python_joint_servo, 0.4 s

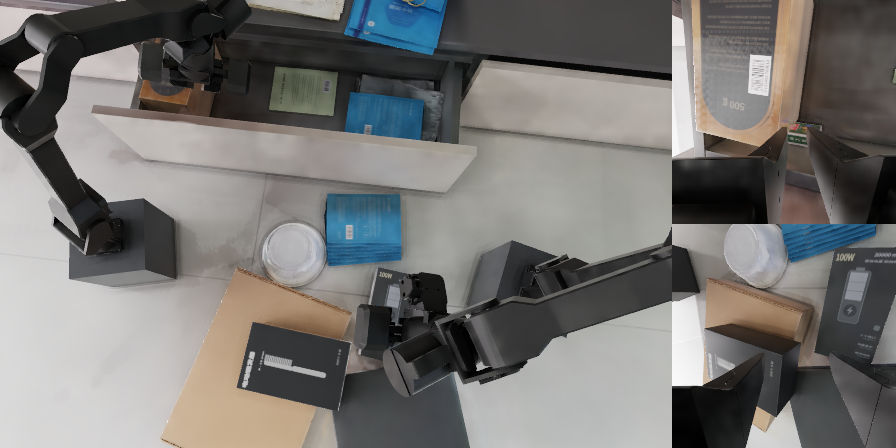R joints 43 79 49 -39 15 115, -102 -124 251, 6 43 -90, 3 -90 -43, 49. L joints 44 108 76 -60 -18 -36, 309 278 218, 13 28 -95, 8 -96 -27, 15. Camera -114 -33 970, 23 2 -97, 11 -99 1
right.servo_j([0.743, 1.384, 0.858, -0.680, 0.265, 1.999])
right.gripper.move(0.049)
left.servo_j([0.773, 1.885, 1.322, -1.048, -0.310, -0.624])
left.gripper.move(0.015)

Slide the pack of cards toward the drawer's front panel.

right.gripper.move(0.050)
left.servo_j([0.691, 2.213, 1.539, -1.325, -0.377, -0.865])
left.gripper.move(0.000)
